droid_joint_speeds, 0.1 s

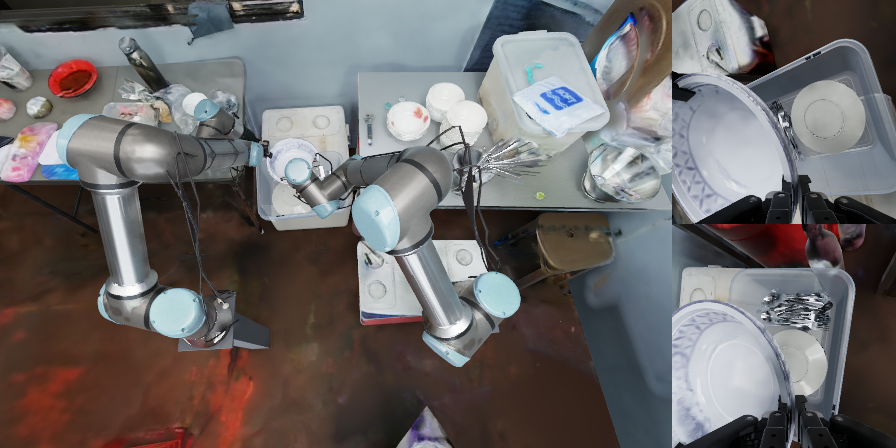R joints 130 -47 100 -164 -100 -63, 492 122 -38, 39 10 -92, -90 -16 -40, 10. L joints 74 -51 104 -154 -117 -2, 621 236 -36, 3 -47 -88, 29 85 -45, 10. Camera -142 7 1076, 38 -1 -92, -6 -100 -1

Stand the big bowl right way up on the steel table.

[-0.03, -0.11, 0.17, -0.12, -0.03, -0.04, 1.00, -0.09, -0.08, 0.06, -0.08, 0.04, -0.10, 1.00]
